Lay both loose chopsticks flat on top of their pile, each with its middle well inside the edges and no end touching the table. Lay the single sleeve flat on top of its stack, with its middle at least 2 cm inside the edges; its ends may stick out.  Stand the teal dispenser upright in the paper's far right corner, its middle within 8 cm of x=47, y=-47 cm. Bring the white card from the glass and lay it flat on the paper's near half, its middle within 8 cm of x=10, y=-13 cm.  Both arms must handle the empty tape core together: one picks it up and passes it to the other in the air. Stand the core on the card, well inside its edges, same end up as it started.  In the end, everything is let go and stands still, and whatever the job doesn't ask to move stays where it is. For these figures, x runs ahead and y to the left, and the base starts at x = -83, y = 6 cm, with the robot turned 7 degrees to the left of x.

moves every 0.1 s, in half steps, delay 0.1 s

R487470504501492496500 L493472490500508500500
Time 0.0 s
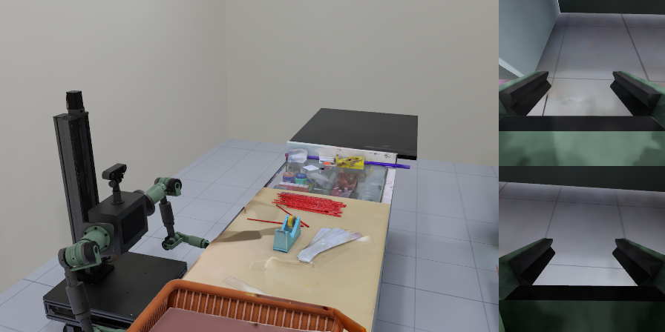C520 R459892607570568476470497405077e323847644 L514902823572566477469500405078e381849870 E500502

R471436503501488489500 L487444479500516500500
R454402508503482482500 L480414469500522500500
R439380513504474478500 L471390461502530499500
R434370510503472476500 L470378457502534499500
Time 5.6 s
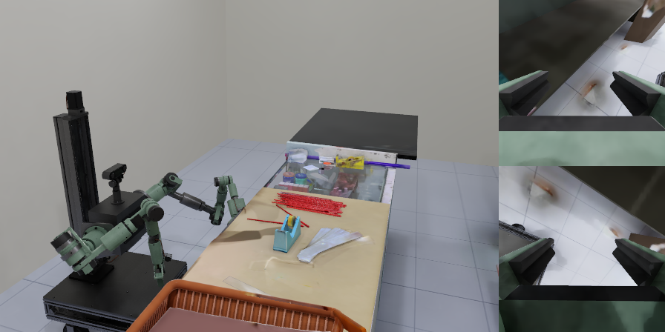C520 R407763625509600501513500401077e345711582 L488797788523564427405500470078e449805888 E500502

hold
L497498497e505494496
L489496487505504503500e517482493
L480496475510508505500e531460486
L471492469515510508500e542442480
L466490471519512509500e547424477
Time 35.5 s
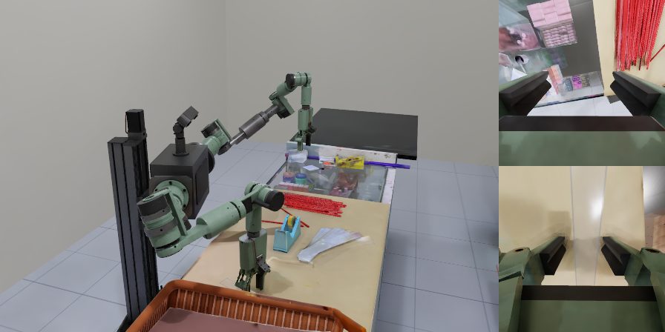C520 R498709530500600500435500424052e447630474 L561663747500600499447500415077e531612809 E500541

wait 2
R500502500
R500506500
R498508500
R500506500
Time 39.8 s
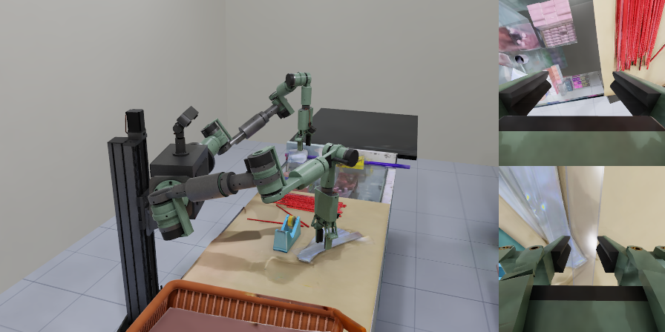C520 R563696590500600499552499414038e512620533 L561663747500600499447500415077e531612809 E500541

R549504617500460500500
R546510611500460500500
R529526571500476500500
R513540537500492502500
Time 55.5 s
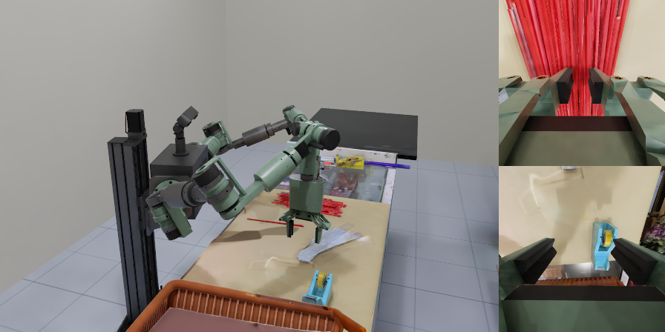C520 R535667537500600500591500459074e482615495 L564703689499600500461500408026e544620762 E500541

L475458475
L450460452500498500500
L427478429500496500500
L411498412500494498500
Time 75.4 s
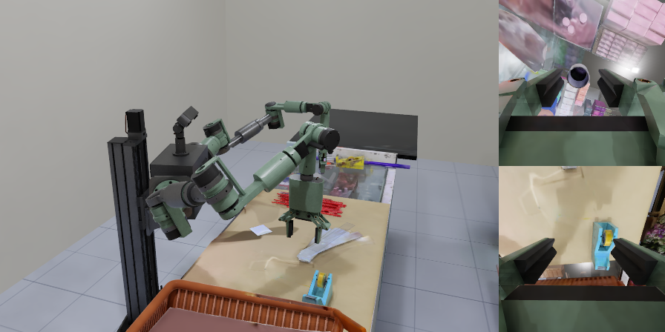C520 R535667536500600500591500459074e481615494 L592705790500600499497499400049e526630829 E500541

L500500500500500500495
L500500500500500500495
L500500500500500500492
L500500500500500500492
L500500500500500500492
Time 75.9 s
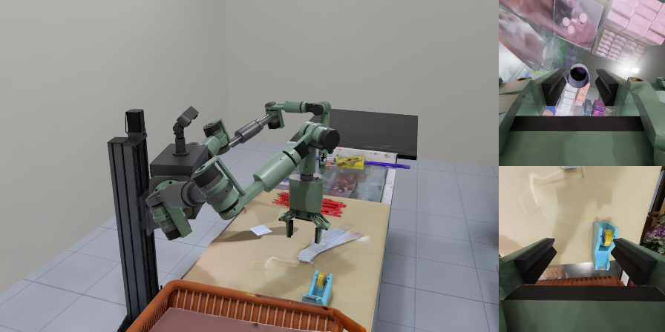C520 R535667536500600500591500459074e481615494 L592705790500600499497499400039e526630829 E500541

L500500500500500500492
L500500500500500500492
L500500500500500500492
L500500500500500500492
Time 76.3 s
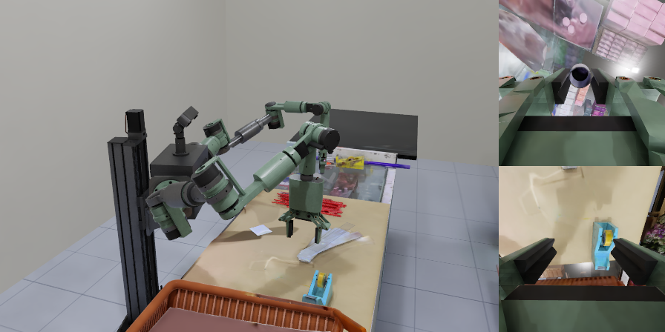C520 R535667536500600500591500459074e481615494 L592705790500600499497499400026e526630829 E500541

L500500500500500500492
L500500500500500500495
L500500500500500500495
L500500500500500500506
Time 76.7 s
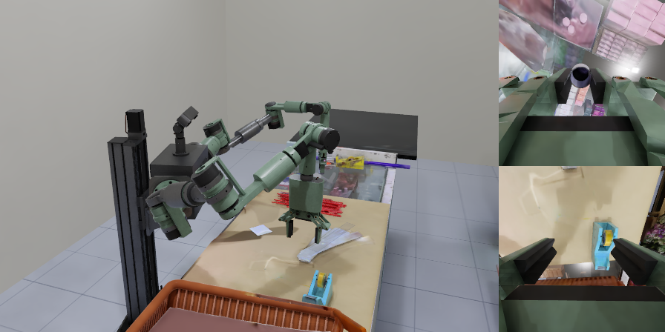C520 R535667536500600500591500459074e481615494 L592705790500600499497499400025e526630829 E500541

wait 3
R498502512504500499500 L500470500
R495504525506500497500 L498440500
R493506539510498497500 L481438464
R490508552514498496500 L465448432
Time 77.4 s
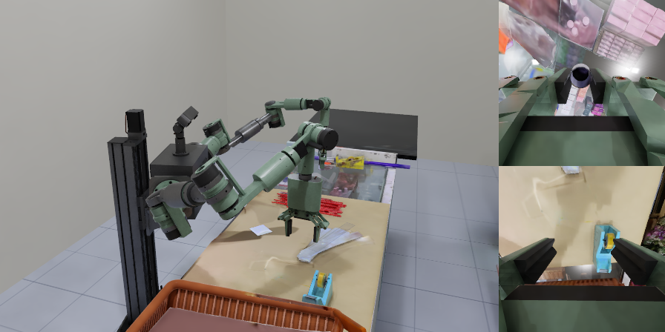C520 R534667541501600504591501459074e481616494 L590697789500600499498499400025e526628828 E500541

R490510562515498494500 L450468406
R489510570517496492500 L440484389
R487510572519496494500 L433492383
R485510572519498494500 L435492385
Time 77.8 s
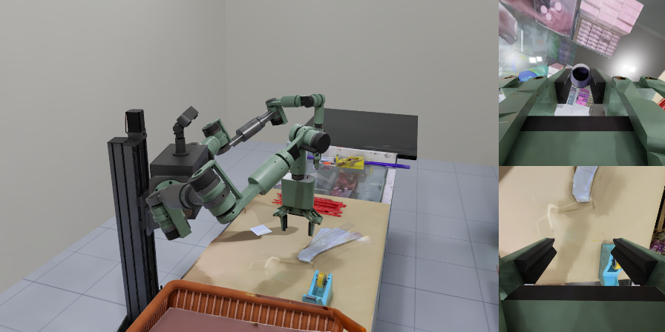C520 R532670558506598519592501461074e479618491 L576692764500600499499499400025e529622821 E500541

R485512572519498494500 L437492383
R487512574519496492500 L437492383
R487510574519496492500 L433490381
R487510572517498494500 L435492383
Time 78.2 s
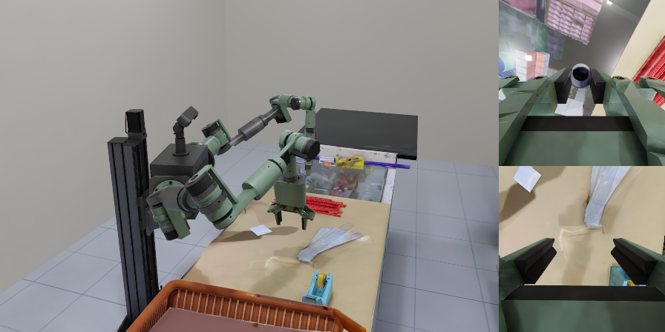C520 R529672574512594532593501464074e477620489 L562690738500600499498499400025e533616808 E500541

R487510572517498494500 L435492383
R485510574519496494500 L433492381
R487510574519496494500 L435492383502502500500
R487512574519498494500 L435492381
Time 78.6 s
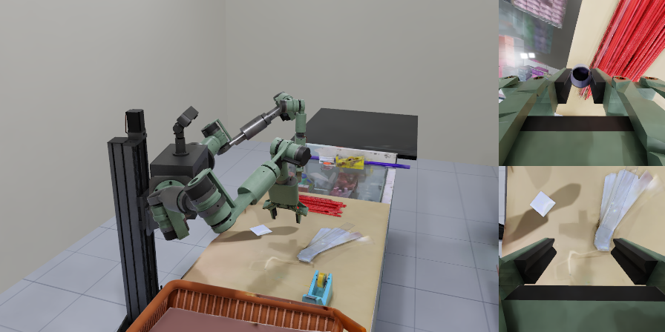C520 R527674589515588544594501466074e477622488 L549689716499600500498500400025e536609791 E500541

R487510574519498492500 L435492381
R487510572517496492500 L433492383
R487510572519498494500 L433492383
R487512572519498494500 L433492381
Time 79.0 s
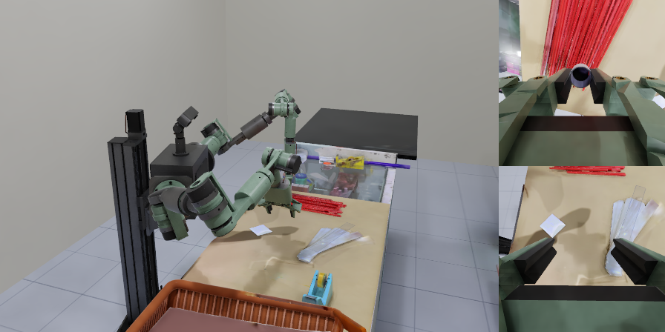C520 R524676605519580557594501467074e478624488 L535687690499600500498500400025e535602767 E500541

R489510570517496494500 L433494383
R487510570517496494500 L433494383
R489508560515498494500 L433496385
R490508548511498495500 L435494387
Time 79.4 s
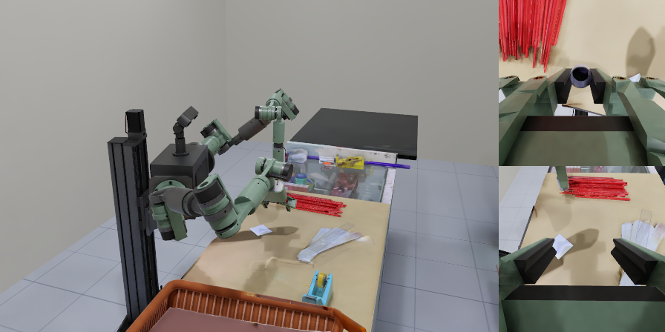C520 R522678619522571567595500469074e480625489 L521685665499600500497500400025e528599743 E500541

R494504533508498497500e505490507 L449498418
R497504521506500497500e501486506 L467498446
R497502510 L485498476
L495500495
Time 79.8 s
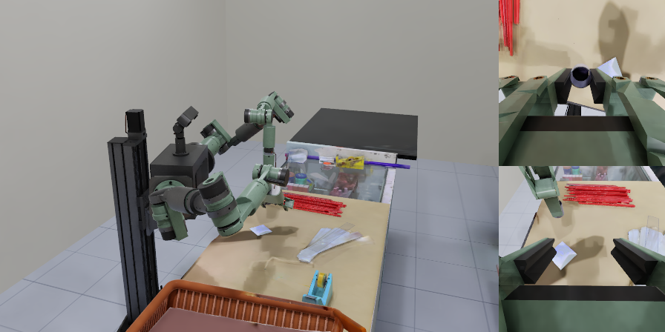C520 R520679624523568570595500469074e482625490 L514684652499600500497500400025e522598729 E500541

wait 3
R504500501e502500502
R519498506504504498500e502498502
R537498509507510495500e502496502
R554496513511514491500e503494506
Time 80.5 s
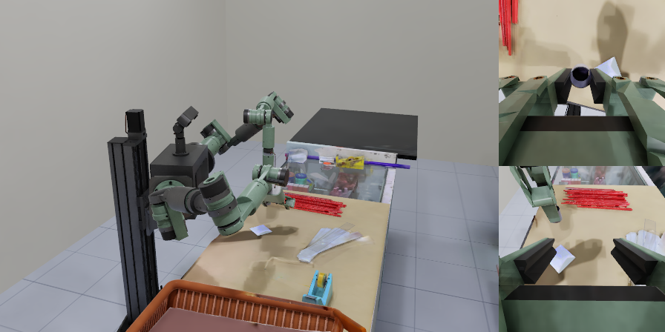C520 R525679625527565571594499466074e482624491 L513685652499600500497500400025e521598728 E500541

R563492516515514488500e503492506
R567488518516514486500e505490507
R565480520518512484500e505488509
R555478523520508481500e505486509
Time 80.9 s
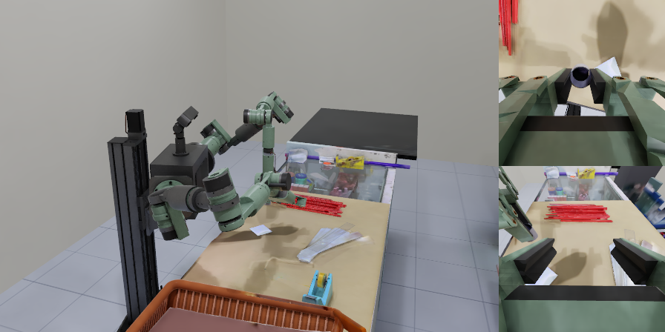C520 R539676629541552575589495455074e483622492 L513685652499600500497500400025e521598728 E500541

R541478525522502483500e505484509
R524478527522496483500e503482512
R501482526521490487500e503482512
R477486527518482486500e502482512
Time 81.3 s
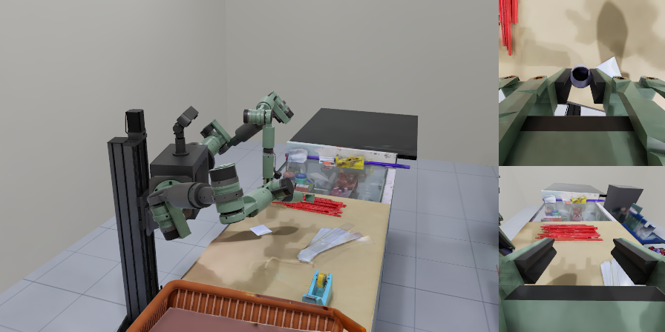C520 R544671635544534583589493455074e484619494 L513685652499600500497500400025e521598728 E500541

R458498521515478492500e502482512
R440512518509470493500e502478512
R427518511508470499500e502478514
R420526504504470501500e502482512
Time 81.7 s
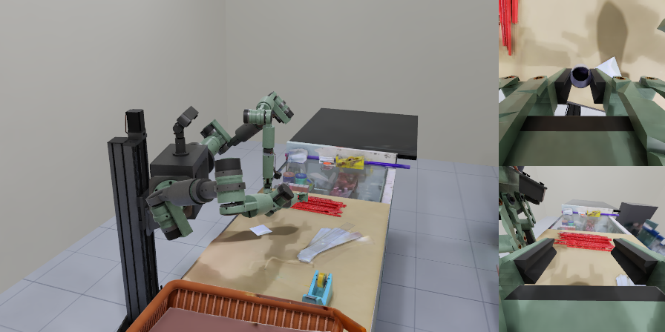C520 R533673639528524593596493473074e484615497 L513685652499600500497500400025e521598728 E500541

R419532496501470506500e501484510
R428532489499474506500e501486508
R430532487497476504500e501488508 L504498499
R452522488497484504500e501492506
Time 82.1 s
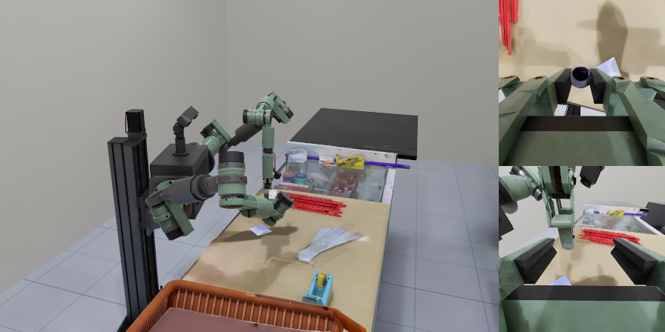C520 R517679637508525597600498492074e484612498 L513685652500600500497500400025e521598728 E500541

R471514494498490502500e501496504
R490504497e500498502
hold
hold
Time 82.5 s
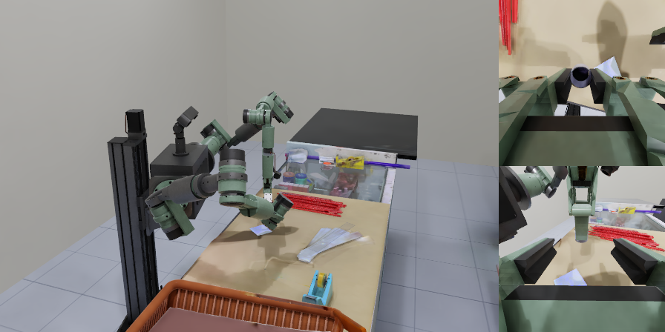C520 R513681636504525597600499496074e485611500 L513684652499600500497500400025e521598728 E500541

hold
hold
R502508528498500500476
R503516558498500500476
R500518563500500502482
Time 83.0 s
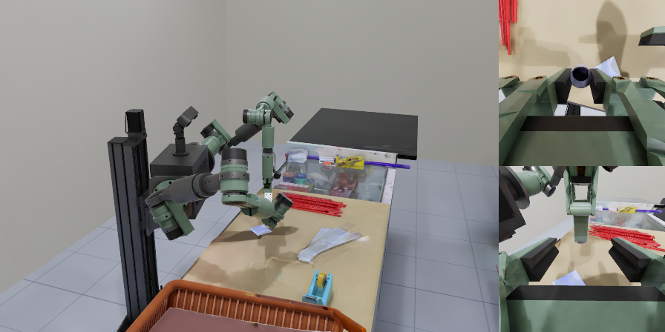C520 R514682642504526596600499496050e488612502 L513684652499600500497500400025e521598728 E500541

R499518557
R500516544500500502505
R500512534
R500506518e516502518
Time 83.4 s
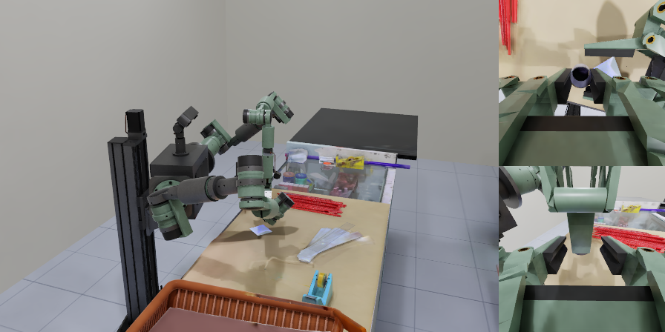C520 R514685652504526596600500496048e497618508 L513684652499600500497500400025e521598728 E500541

R499502506e505494509
hold
hold
hold
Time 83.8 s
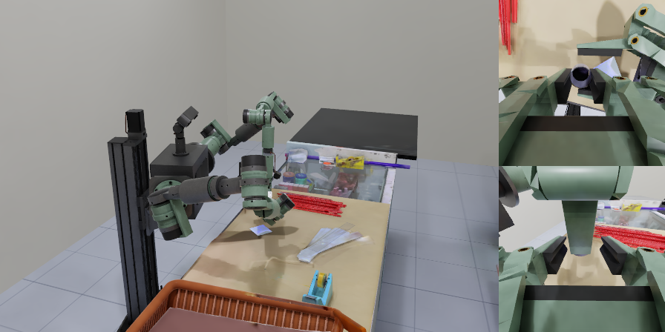C520 R514686652504527596600500496048e498618509 L513684652499600500497500400025e521598728 E500541

R500500500500500500495
R500500500500500500495
R500500500500500500492
R500500500500500500492
R500500500500500500492
